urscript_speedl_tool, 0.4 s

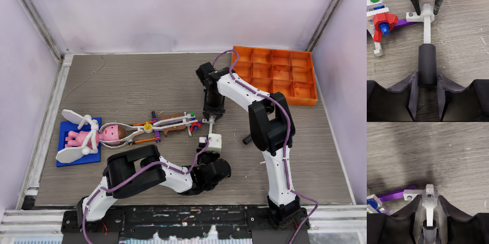R 96 927 543, 2 98 17, 99 0 -13, 23. L 80 937 424, 13 26 96, 99 0 -13, 24. Camera 962, -1 87 49, 100 2 0

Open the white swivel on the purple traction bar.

speedl(in_tool([0.000, 0.000, 0.000, 0.00, 0.00, 0.00]), a=5) # right
rq_move(199) # right
speedl(in_tool([0.005, -0.001, 0.023, 0.00, 0.00, 0.00]), a=5) # left
rq_move(197) # left
